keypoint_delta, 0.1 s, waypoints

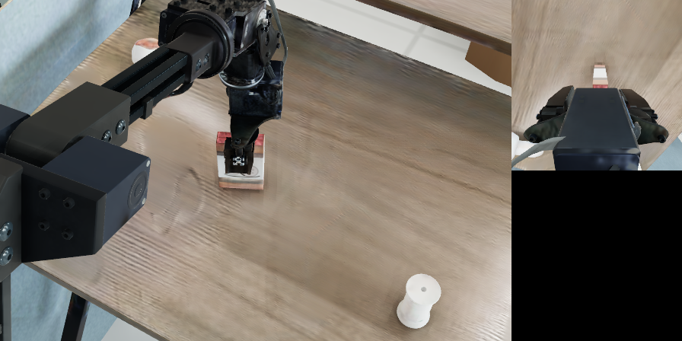R -14 525 426, 0 100 1, -7 1 -100, 50. Camera 595, 0 80 59, 100 0 0

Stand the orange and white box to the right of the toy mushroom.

R502507500494501447500500547
